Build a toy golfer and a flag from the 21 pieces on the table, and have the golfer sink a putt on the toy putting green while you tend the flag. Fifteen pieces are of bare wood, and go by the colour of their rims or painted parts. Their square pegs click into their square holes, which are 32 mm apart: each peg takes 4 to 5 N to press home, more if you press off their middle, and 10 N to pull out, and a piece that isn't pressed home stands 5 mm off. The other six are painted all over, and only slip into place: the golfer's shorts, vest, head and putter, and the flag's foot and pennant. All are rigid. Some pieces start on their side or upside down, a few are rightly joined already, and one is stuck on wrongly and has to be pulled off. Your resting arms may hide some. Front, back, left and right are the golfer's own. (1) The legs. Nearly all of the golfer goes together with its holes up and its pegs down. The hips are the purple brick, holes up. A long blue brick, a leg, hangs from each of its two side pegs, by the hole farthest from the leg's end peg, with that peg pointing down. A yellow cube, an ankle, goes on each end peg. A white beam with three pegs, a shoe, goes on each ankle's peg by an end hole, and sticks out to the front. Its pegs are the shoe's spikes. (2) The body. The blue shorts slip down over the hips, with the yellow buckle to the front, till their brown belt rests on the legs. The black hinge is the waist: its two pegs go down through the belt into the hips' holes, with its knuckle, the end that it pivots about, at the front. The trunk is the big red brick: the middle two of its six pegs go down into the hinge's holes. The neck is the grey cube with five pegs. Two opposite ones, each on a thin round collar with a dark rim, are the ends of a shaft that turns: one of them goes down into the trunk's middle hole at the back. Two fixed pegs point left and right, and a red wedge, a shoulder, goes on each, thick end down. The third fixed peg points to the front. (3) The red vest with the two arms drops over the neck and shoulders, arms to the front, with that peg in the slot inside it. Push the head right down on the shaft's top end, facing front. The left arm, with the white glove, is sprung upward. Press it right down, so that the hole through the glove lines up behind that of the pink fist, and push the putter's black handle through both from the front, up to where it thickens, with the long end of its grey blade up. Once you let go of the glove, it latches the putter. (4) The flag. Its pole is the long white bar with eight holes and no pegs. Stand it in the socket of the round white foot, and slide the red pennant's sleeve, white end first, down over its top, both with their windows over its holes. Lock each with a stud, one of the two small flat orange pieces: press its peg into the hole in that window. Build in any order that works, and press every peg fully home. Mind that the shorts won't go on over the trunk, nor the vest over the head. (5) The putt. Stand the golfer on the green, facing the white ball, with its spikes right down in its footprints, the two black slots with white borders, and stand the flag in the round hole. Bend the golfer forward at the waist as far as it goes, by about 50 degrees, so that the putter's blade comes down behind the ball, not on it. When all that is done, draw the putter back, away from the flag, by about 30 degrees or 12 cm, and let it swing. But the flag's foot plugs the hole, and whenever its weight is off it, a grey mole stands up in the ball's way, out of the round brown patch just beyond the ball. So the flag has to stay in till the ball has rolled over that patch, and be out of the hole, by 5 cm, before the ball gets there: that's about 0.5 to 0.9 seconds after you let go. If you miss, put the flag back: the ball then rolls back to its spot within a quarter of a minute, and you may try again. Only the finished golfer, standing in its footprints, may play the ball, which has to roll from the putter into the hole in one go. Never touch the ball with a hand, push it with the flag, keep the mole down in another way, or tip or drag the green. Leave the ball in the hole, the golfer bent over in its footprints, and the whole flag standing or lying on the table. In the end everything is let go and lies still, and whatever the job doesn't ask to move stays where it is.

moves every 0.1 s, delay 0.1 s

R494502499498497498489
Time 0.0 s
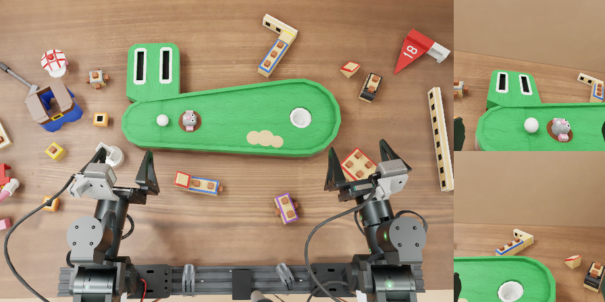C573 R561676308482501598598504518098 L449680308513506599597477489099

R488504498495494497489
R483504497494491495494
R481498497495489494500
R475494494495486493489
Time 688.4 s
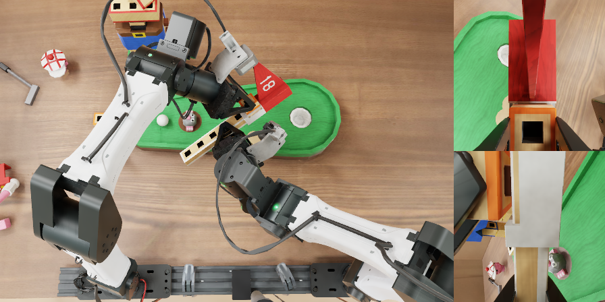C573 R498687321471542586544585473016 L511677331576565502540455420031

R507502503500504499490 L500496498
R507501502500504499490 L500496498
R506502502500504499490 L500496498
R506502502500504499490 L500496498
R507502502499504499490 L500496498
R507501503500505499490 L500496498
R507501503500504499490 L500496498
R507501503500504499490 L500496499
R507502502500504499490 L500496499
R506502502500504499490 L500496499
R506502502500504499490 L500496499
R507502502500504499490 L500496499
R507502503500505499490 L500496499
R507502503500505499490 L500496499
R507502503500505499490 L500496499
R507502503500505499490 L500496499
R507501503500505499490 L500496499
R507502503499504499490 L500497499
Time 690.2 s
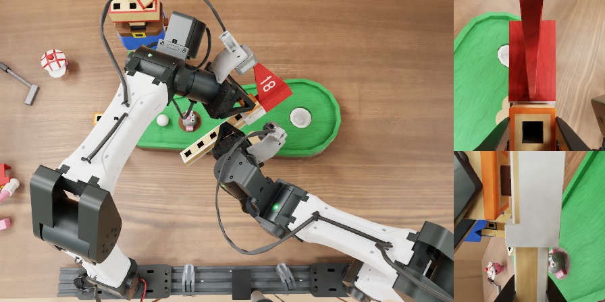C573 R498686321472542586544585473016 L511676331576564502540455420031

R506503502499503499490
R506503502499503499490
R506504502499503499490
R505501502 L500501499
R504498503500503500490 L500503498499501500490
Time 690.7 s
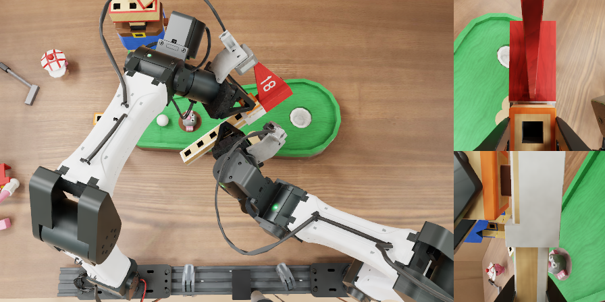C573 R498686321472542586544585472016 L511676331577564502540455420031

R503495504 L501505497498501501490
R502492504501502501490 L501507497
R502489505502502501490 L501508497498501501490
R501487505503502501490 L502510496497501502490
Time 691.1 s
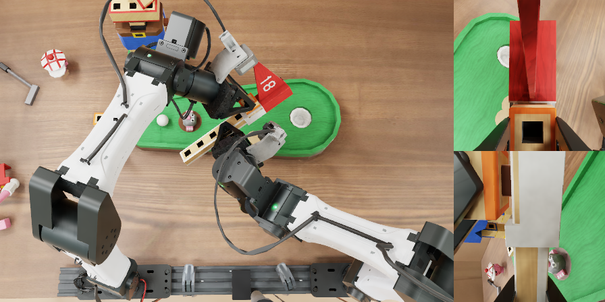C573 R498686321473543586544585472016 L511676331577564502540455420031

R500485505503502502490 L502512496497501502490
R499482506504502502490 L502514495496501502490
R499480506504502502490 L502515495496501503490
R498478506504501502490 L502517494495501503490
R498476507505501503490 L502519493495501504490
R497474507505501503490 L502521492494501504490
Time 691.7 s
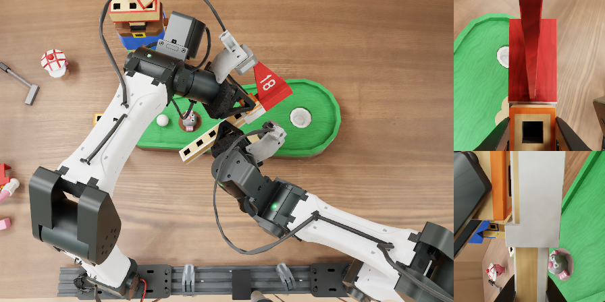C573 R497685321473543586544585472016 L511676331577564502539455420031

R497472507506501503490 L502523491494501505490
R496469507507501504490 L502525491493502505490
R496467507507501504490 L503527490493502505490
R496468507507500503490 L503527490493502505490
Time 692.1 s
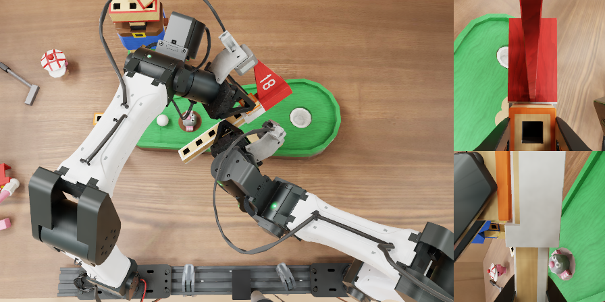C573 R497685321473542586544585472016 L511676331577564502539455420031

R496468507507500503490 L502527490492502506490
R496469507507500502490 L502526490493502506490
R496469507507500502490 L502526491493502506490
R496468507507500502490 L502526491493502506490
R496468507507500502490 L502526491493502506490
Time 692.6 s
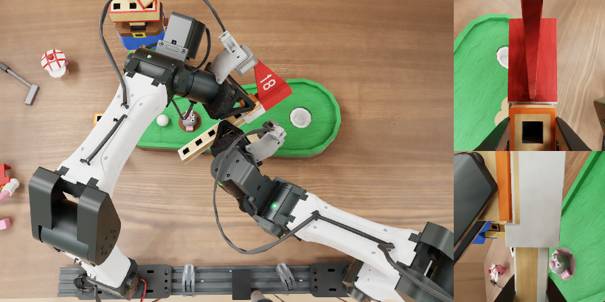C573 R497685321473543586543586471016 L511676331577564502539455420031

R496468507507500502490 L502526491493502506490
R496468507508500503490 L502526491493502506490
R497475506506500503490 L501521494494501505490
R497480504504500502490 L500517497496500504490
R498484503503500502490 L500514499497500503490
R498487502503500502490 L499511500497499503490
R498489501502500502490 L499509502498499503490
R498492501 L498507503499499502490
R499495500501500502490 L498504505
R500498500500501502490 L497502506500498501490
R500499500 L497501507
L498501507
L498501506
L498501506
L498501506
L499501506
L499501506
L499501506
L498501507
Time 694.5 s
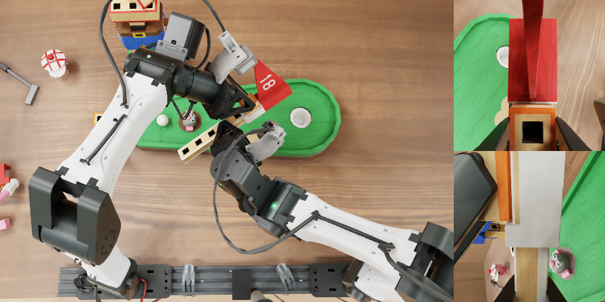C573 R497684321473543586543586471016 L511676330577564502539455420031

L498501507
L499501506
L499501505
L499501506
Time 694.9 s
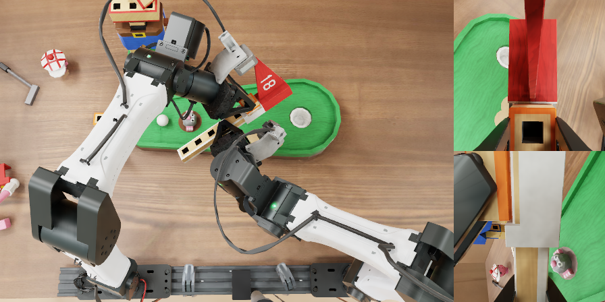C573 R497684322473542586541586471016 L511676331577564502539455420031

L499501506
L500501505
L500501505
L499501506
L499501506
L499501506
L499501506
L499501506
L499502506
L500502505
L500502505
L500502504
L500502504
R502504499499500500490 L499500505501499500490
R502507498 L499498506
R503510497498500499490 L499496506502499500490
R503511496 L499496506
R504514496497500499490 L499494506
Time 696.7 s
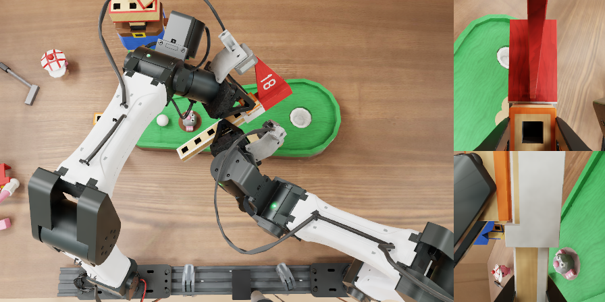C573 R497684322472542587541587471016 L511675331577564502539455420031

R505517495497500499490 L498492507503498499490
R505518495496500499490 L499492507503498498490
R506518495496500498490 L499492507502499498490
R506518495496500498490 L499493507502499498490
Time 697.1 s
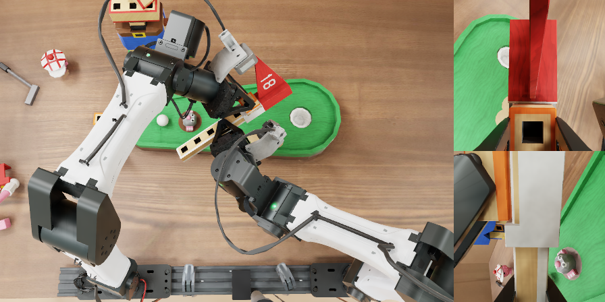C573 R497684322472541587540587472016 L511675331577564502540456420031

R505518494496499498490 L499492507503499498490
R505518494496499498490 L499492507503499498490
R505518494496499498490 L499493507502499498490
R505518494496499498490 L499492507502499498490
R505518494496499498490 L499492507503499498490
R504518494496499497490 L499492507503499498490
R504518494496499497490 L499492507503499498490
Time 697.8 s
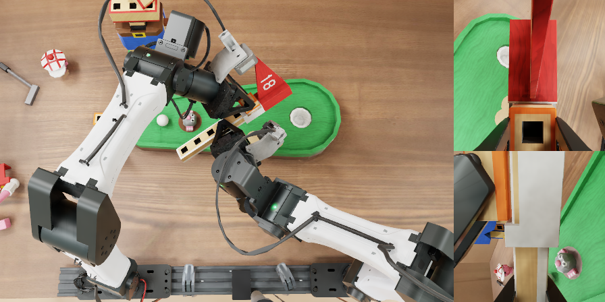C573 R497684321472540587539588472016 L511675330576564502540455420031

R504517494496499497490 L499492508503498498490
R505517495496499497490 L499492508503498498490
R505517495496500497490 L499492507503499498490
R504517495496499497490 L499492507503499498490
R504517495496499497490 L499492507503498498490
R504518495496499497490 L499492508503498498490
R504517494496499497490 L499492507503499498490
R504518494496499497490 L499492507503499498490
R504518495496499497490 L499492508503498498490
R505517495496499497490 L499492508503499498490
R504518495496499497490 L499492507503499498490
R504518494496499497490 L499492508503499498490
R504518494496499497490 L499492508503498498490
R504518495496499497490 L499492508503498498490
R505518495496499497490 L499492507503499498490
R504518495496499497490 L499492507503499498490
R503514495496499498490 L498494508502498499490
R502510496497500499490 L498495508
R501507497498500500490 L498496508
R500505498 L497498508501498500490
R500502499499500501490 L497499508
R499500499 L497500508
R500500499499500502514 L497500508
R500500500499500502512 L497500508
R499501499499500501508 L497500508
R497503498 L497500508
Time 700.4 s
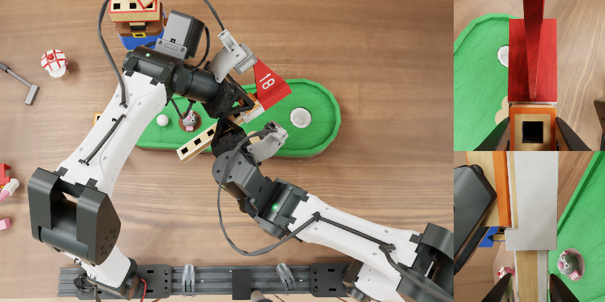C573 R497683322473539588537589472027 L510675331576564502540455420031

R496504498498497500500 L498500507
R496504498498497500500 L500499505
R495504497496490501500 L501500505
R495504497493484502500 L501500505
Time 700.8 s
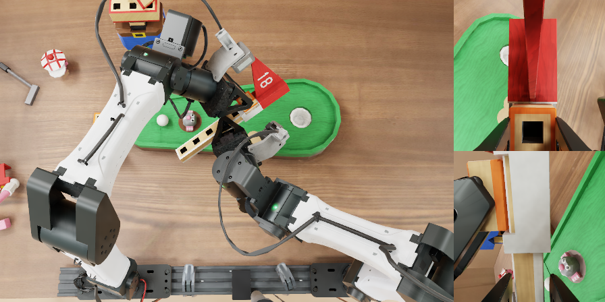C573 R498682322473539588536589472027 L510675331576564503541455421031

R495505496491480503500 L501499505
R493510493490477502500 L501500504
R491511491492480500500 L500502504
R490512489494484499500 L500502503
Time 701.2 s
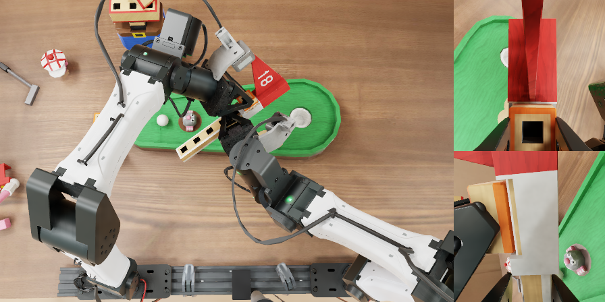C573 R499681324461542582534589471027 L510675332577564504541455421031

R490512489496488498500 L500502503
R492512489496490498500 L501502503
R493511490496491497500 L501502503
R494511491497492497500 L501502503
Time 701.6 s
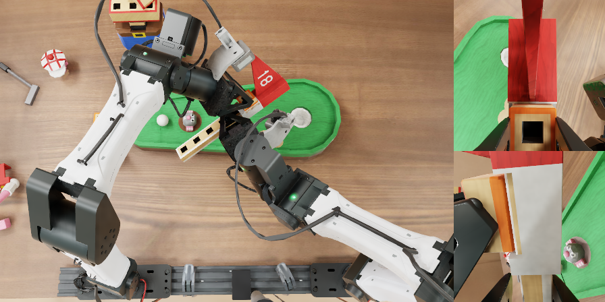C573 R498681323458542580534589471027 L510675332577564504541455421031

R494511491497492497500 L500502503
R494511491497492497500 L501502503
R494511491497493498500 L501502503
R495511491497493498500 L500502503
R495511492497493497500 L500502503
R495511492497493497500 L501502503
R495511492497493498500 L501502503
R495511492497493498500 L501502503
R495511492497493497500 L501502503
R495511492497493497500 L500502503
R495511492497493498500 L500502503
R494511492497493498500 L500502503
R494511492497493498500 L500502503
R494511492497493498500 L500501502
R494510492497493498500 L500501502
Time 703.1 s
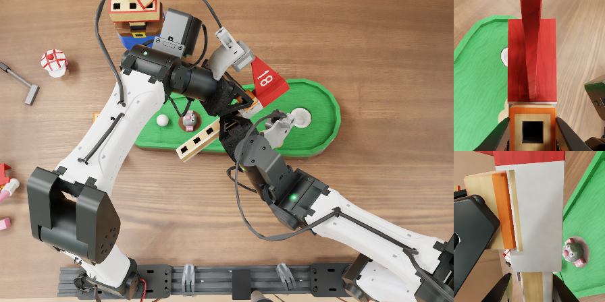C573 R498681323458543580535589471027 L510675332577564503541455421031

R494510492497493498500 L500501502
R495510493497494498500
R496509493497494498500
R496509493497494498500
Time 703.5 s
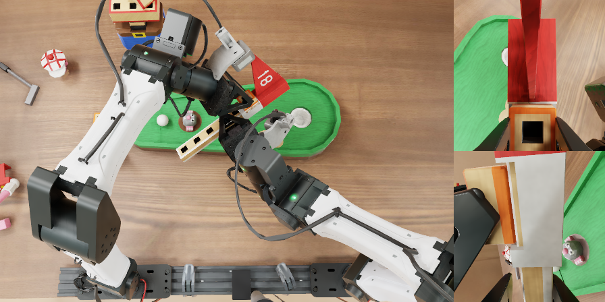C573 R497681323456543579535589471027 L510675332576564504541455421031

R496509493497494498500
R496509494498495498500
R497509494498495498500
R493510495497491496500
R490511495497488495500
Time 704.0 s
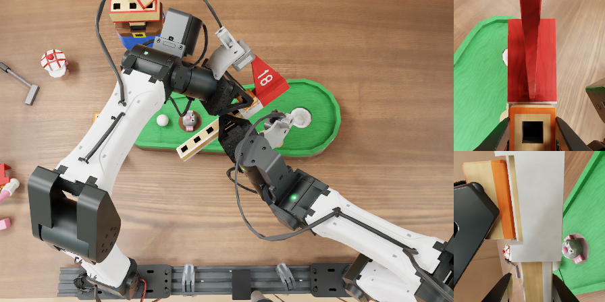C573 R497681322455543578536589471027 L510675332576564504541456421031

R488511496498486495500
R489510496498489496500
R493508498498493497500
R497506500498497499500
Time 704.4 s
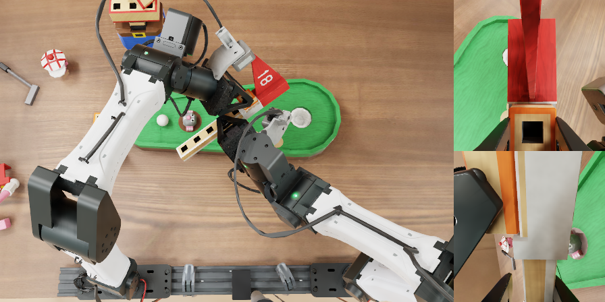C573 R496682322451544575539588474027 L510675332576564504541456420031

R499505501498500500500
R499505501
R498505501
R498505500
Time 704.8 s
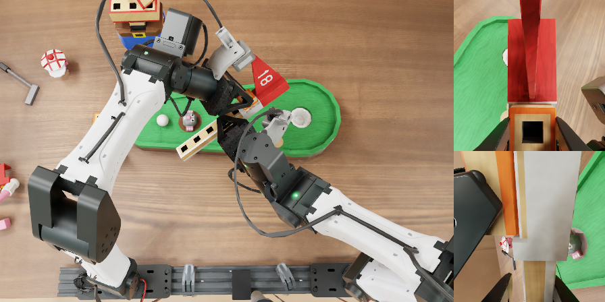C573 R496682322452544576539588473027 L510675332576564504541456420031

R498505500
R498505500
R497505500
R497506500
R498505500
R497505500
R497505500
R498505500
R498505500
R497505500
R497505500
R497505500
R498505500
R498505500
R497505500
R497505500
R498505500
R498505500
R498505500
R498505500
R497505500
R497505500
R498504500
R498503500
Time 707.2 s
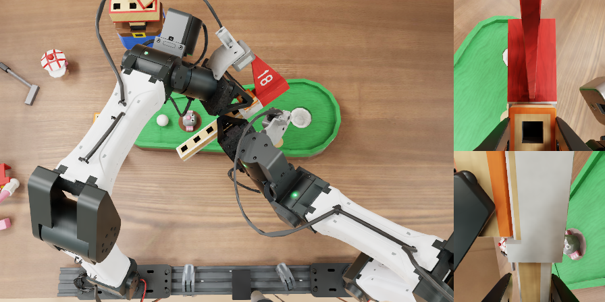C573 R496683322452545576539588473027 L510675332576564504541456420031

R498502500
R497505501499498498500
R497508502499497497500
R496510503499497496500
R496507502499496496500
R496501501500497498500
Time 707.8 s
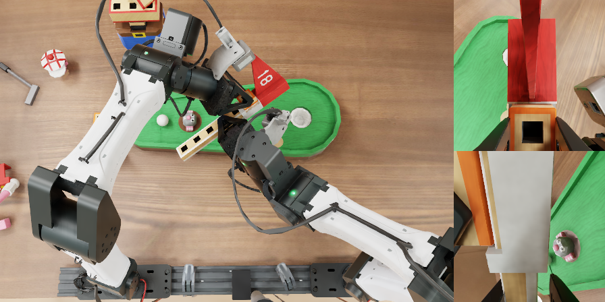C573 R497685323453547575541587472027 L510675332576564504541456420031

R496498500500497500500
R496498500
R496498500
R497498500
R497498500
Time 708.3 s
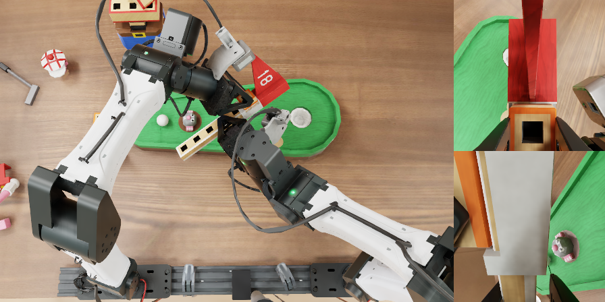C573 R497685323453547575541587472027 L510675332576564504541456420031

R497498500
R497498500
R497498500
R497498500
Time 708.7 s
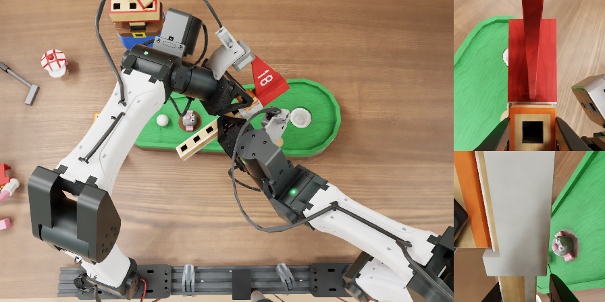C573 R496685323452547574542587472027 L510675332576564504541456420031

R498498500
hold
hold
hold
R499500500500500500480
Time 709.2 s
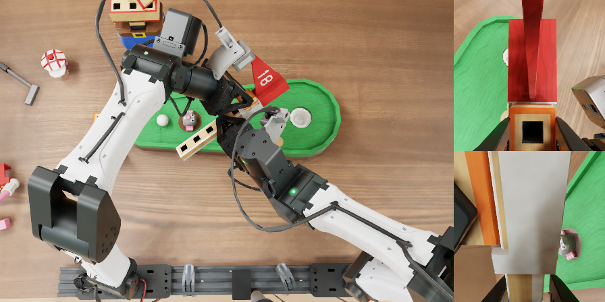C573 R496684323451546574542587473027 L510675332576564504541456420031

R500500500500500500480
R500501500500500500491
R500502500500500499492
R500502500500500499492
hold
hold
R500502500
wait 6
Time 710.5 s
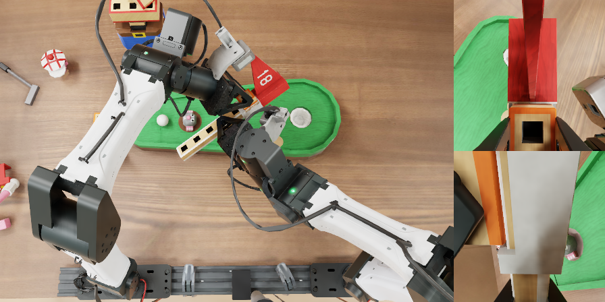C573 R496684323451546574542587473016 L510675333576565504541456420031

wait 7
L501499500500500501516
L501499500500500501516
L501499500500500501511
R501496499
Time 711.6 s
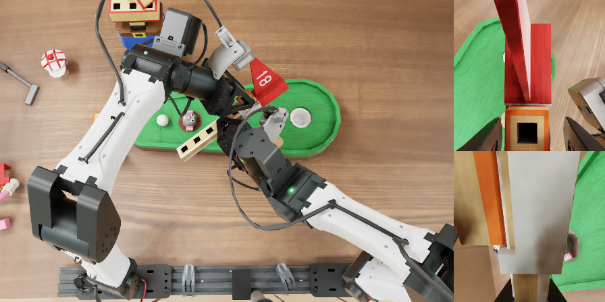C573 R496686323452548573543586473016 L510675333577564504541456420045

R501496499
R501496500
R502496500 L488495500
R501496500 L476489498
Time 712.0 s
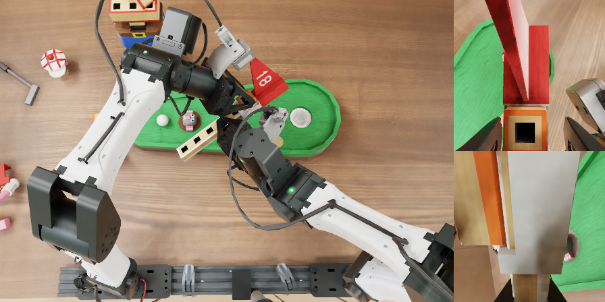C573 R496686323452548573543586473016 L509674332576565503541455421045

R501496499 L465490500
R501496499 L459492503504501499500
R501496499 L471491502506502498500
R501496499 L473497500507503498509
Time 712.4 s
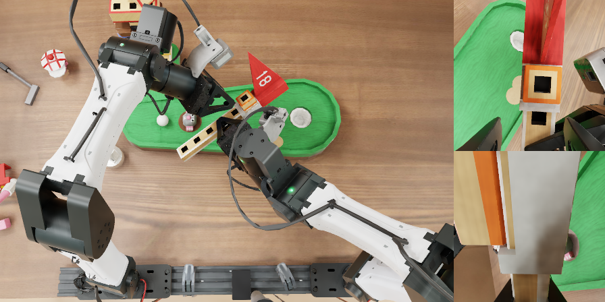C573 R496686323452548573543586473016 L497674332575567503545453424045

R502496500 L471504497507503497509
R502496500 L463511495505501497505
R501496499 L472512493503501498500
R501496499 L473513490503502498509
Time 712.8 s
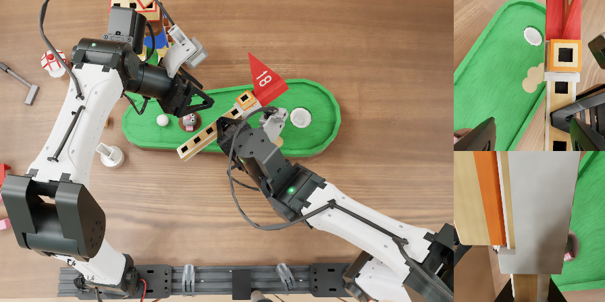C573 R496686323452548574543586473016 L488675333576565506545455423054

R501496499 L470512488504502497509
R501496500 L462514488505500496500
R501496500 L473510491505501497500
R501496499 L475510488505501497509
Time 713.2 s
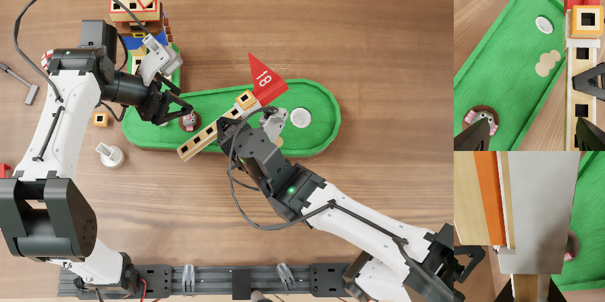C573 R496686323452548574543586473016 L475680332577563511546457422063

R501496499 L472511485506501496509
R501496500 L464514482506499495505
R502496500 L474510486506500496500
R501496500 L477508483507500496500
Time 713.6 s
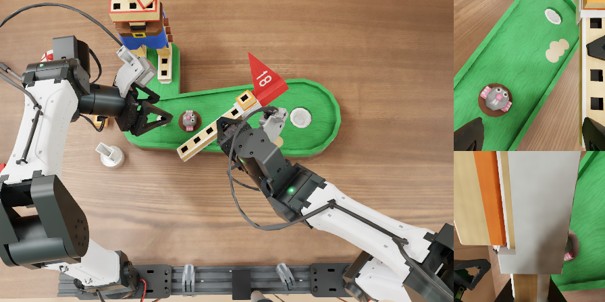C573 R496686323452548574543586473016 L465683330578560515547458422072

R501496499 L475508480508499495500
R501496499 L467511477509497494500
R501496499 L477509483508499495500
R501496499 L480508480509499496500
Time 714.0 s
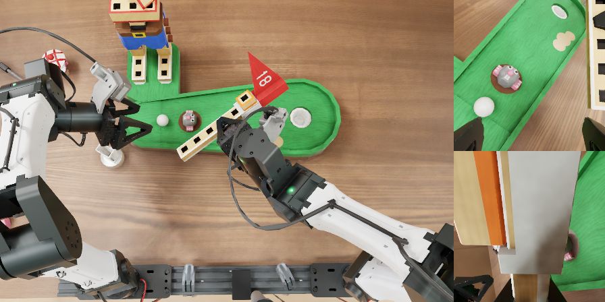C573 R496686323452548574543586473016 L454686325579556523550461423072

R501496499 L478508476511497495500
R501496500 L472510472512494494500
R502496500 L472509471515493495500
R501496500 L475508469517492495500
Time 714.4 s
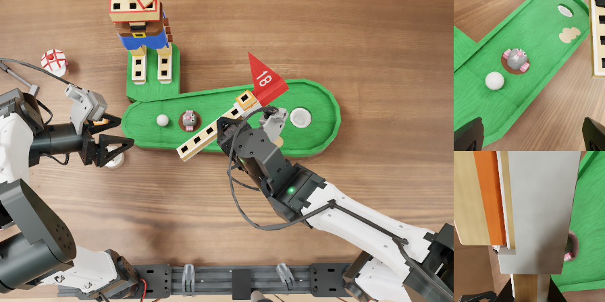C573 R496686323452548574543586473016 L444689318580550534554465424072

R501496499 L482506473516493496500
R501496499 L483507474518491498500
R501496499 L482509474520489498500
R501496499 L479518479520486499500
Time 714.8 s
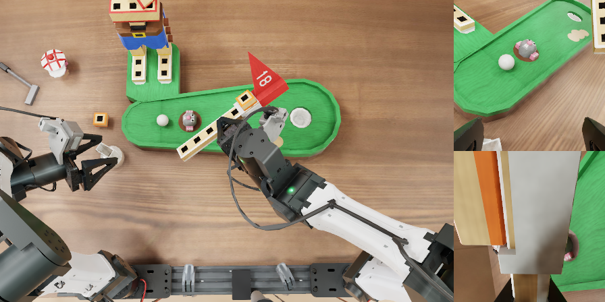C573 R496686323452548574543586473016 L436692309576541551563474427072

R501496499 L480526487520486500500
R501497499 L488523493515490500500
R501498499 L490526495512490498500
L489526496512489499500
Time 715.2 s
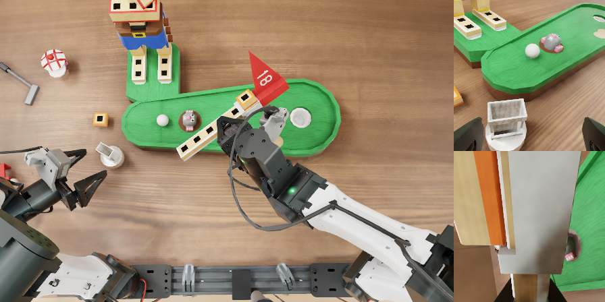C573 R496684323451547574542587473016 L428699307566533568574490433072

L491526495510488497500
L495522495508489496500
L498517496507490496500
L500515496505491495500
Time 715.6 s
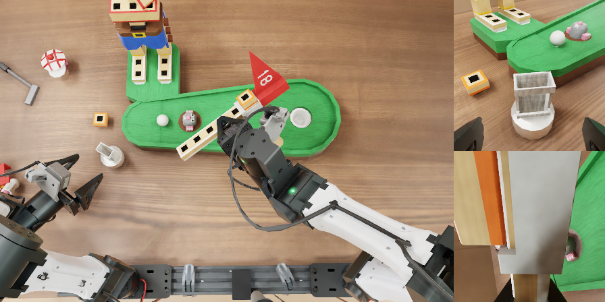C573 R496684323451546574542587473016 L422707307556527578581502441072

L503511496503493493500
L506508499502495492500
L508507501502496493500
L510505501500496492500
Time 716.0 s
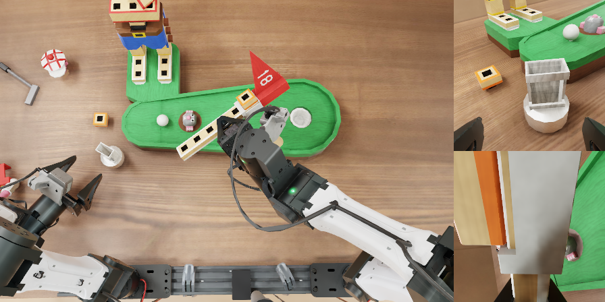C573 R496684323451546574542587473016 L420710308550523583584509446072

L513504501498497490500
L515502502497498490500
L515500503497499490500
L514499499496499489500
